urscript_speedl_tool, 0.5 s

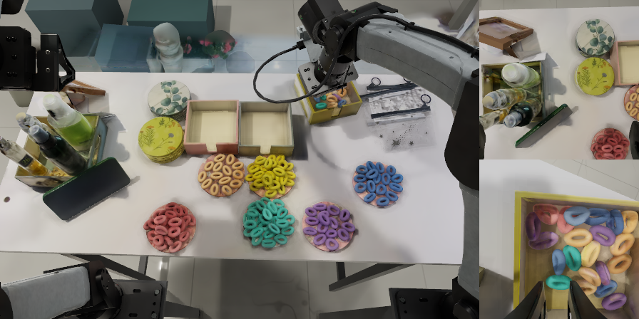R 162 608 466, 1 95 31, 94 -12 33, 18. L -291 354 305, 2 87 49, 100 0 -4, 98. Camera 679, -2 90 43, 100 2 0

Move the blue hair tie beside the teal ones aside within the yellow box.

speedl(in_tool([0.001, 0.000, 0.001, 0.00, 0.00, 0.00]), a=5) # right
rq_move(212) # right
speedl(in_tool([0.000, 0.000, 0.000, 0.00, 0.00, 0.00]), a=5) # left
rq_move(0) # left
